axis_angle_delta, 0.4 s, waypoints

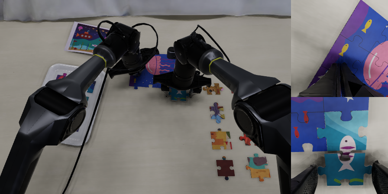R 410 -100 20, 1 0 -100, -6 -100 0, 64. L 489 33 15, 18 -11 -98, 43 -88 18, 4. Camera 4 -1 754, 47 0 -88, 1 -100 0

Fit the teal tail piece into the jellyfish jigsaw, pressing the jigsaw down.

right position: -0.1 -0.2 -0.2; rotation: -0.03 0.07 1.00 0.4; gripper: 5.8
left position: -0.2 0.1 -1.4; rotation: 0.30 0.95 0.03 0.8; gripper: 0.4
